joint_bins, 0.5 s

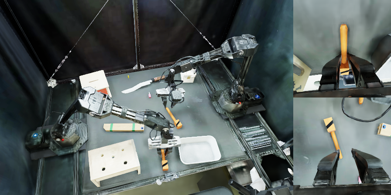R joints -17 9 21 28 61 -119, 20 -89 80, -39 13 -91, 5 99 12, 29. L joints -19 37 -15 -11 64 -98, -213 3 16, -17 2 -98, -13 -99 0, 13. Camera -510 150 905, 60 -13 -79, -22 -97 -1

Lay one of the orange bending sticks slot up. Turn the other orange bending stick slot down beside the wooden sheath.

102 140 117 167 147 113 147 131 107 127 141 146 131 0
